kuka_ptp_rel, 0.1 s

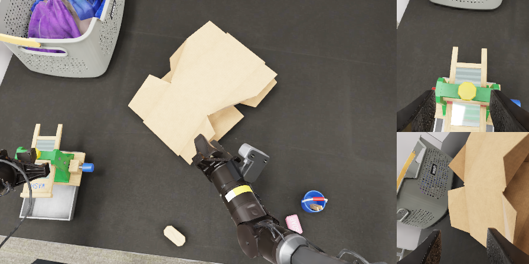R joints 55 102 -39 31 -43 40, 331 -2 157, 81 50 -31, 5 -59 -80, 40. L joints 15 51 -36 -3 39 5, 243 356 216, 64 12 -76, 17 -99 -2, 47. Camera 85 -12 854, 36 4 -93, 12 -99 0

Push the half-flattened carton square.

R: PTP_REL {A1 -2.74, A2 0.98, A3 -1.42, A4 0.00, A5 -1.07, A6 2.32}
R: GRIP(40.0)
L: PTP_REL {A1 -0.57, A2 0.12, A3 -0.02, A4 1.02, A5 -0.06, A6 -1.00}
L: GRIP(48.2)
